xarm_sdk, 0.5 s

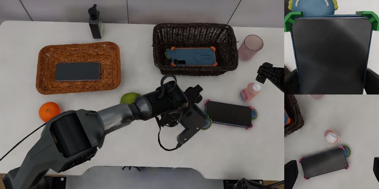R 297 -384 233, 31 -6 -95, -39 -92 -7, 99. L 253 -138 106, 16 -28 -95, -64 70 -32, 79. Camera 3 1 907, 35 0 -94, 2 -100 1
right.set_servo_cartesian([296.6, -383.7, 233.1, -176.0, -18.2, -24.3])
right.set_gripper_position(842)
left.set_servo_cartesian([253.3, -137.6, 106.0, -161.3, -3.8, -139.0])
left.set_gripper_position(677)

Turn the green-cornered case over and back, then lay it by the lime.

right.set_servo_cartesian([296.6, -383.7, 233.1, -175.9, -18.3, -24.2])
right.set_gripper_position(850)
left.set_servo_cartesian([227.5, -105.5, 50.5, -178.4, -0.4, -138.9])
left.set_gripper_position(325)
